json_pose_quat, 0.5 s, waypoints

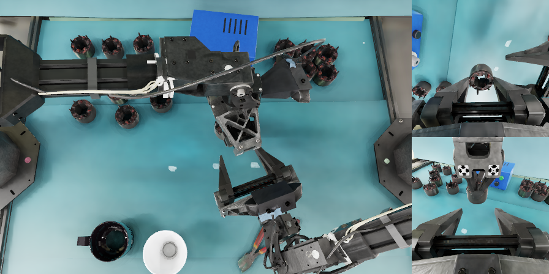R 2 -63 91, 91 33 -24, 34 -94 1, 64. L 59 -43 110, 0 -2 -100, -94 -34 0, 46. Camera -129 3 677, 28 0 -96, 0 -100 0
{"right": {"position": [0.002, -0.063, 0.091], "rotation": [0.102, -0.774, -0.139, -0.609], "gripper": 0.064}, "left": {"position": [0.059, -0.043, 0.110], "rotation": [0.007, 0.819, -0.574, 0.005], "gripper": 0.046}}

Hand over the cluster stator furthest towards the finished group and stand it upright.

{"right": {"position": [0.058, -0.040, 0.093]}, "left": {"position": [0.059, -0.043, 0.109], "rotation": [0.007, 0.818, -0.575, 0.006], "gripper": 0.020}}
